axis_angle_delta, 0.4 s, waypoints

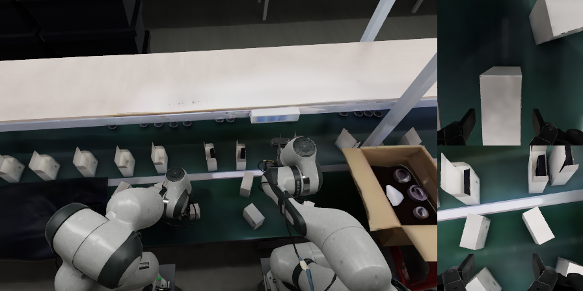R 371 -290 283, 28 1 -96, -14 -99 -5, 76. L 301 118 85, -1 -2 -100, 100 0 -1, 76. Camera -136 -19 1272, 55 -2 -83, -6 -100 -2

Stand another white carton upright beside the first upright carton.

right position: 4.2 7.6 -8.8; rotation: 0.12 0.80 -0.59 14.3; gripper: 7.6
left position: -0.2 0.3 -0.7; rotation: 0.86 -0.45 0.26 1.4; gripper: 7.6
